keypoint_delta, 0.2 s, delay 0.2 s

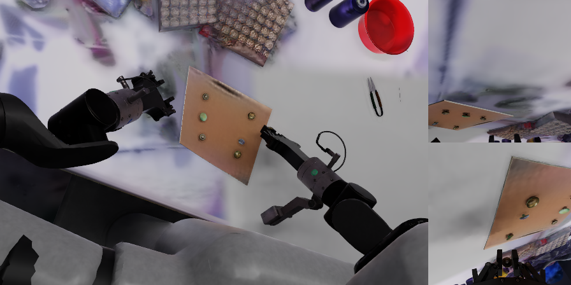R 418 818 125, -25 75 62, -91 -39 11, 13. L 172 789 189, 58 73 36, -53 0 85, 31. Camera 867, 33 94 11, 94 -33 0

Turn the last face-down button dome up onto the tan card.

R477500505506498505516512495 L488502504496501506501501498
